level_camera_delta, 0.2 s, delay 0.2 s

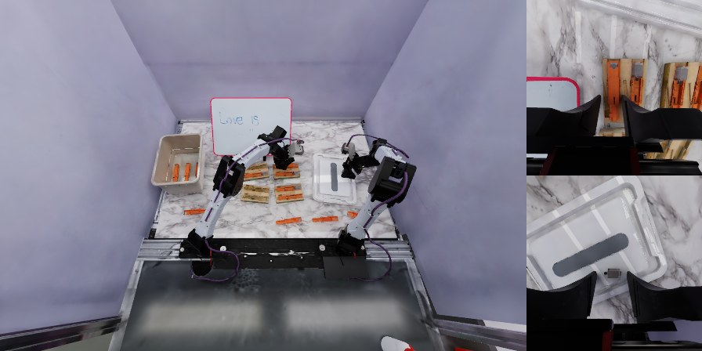R 420 913 551, -55 77 32, 52 1 86, 62. L 113 921 592, 62 79 5, 9 -1 -100, 44. Camera 957, 0 87 49, 100 0 0

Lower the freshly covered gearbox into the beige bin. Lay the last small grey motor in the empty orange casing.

R499501500500499500501 L504497497500501499501
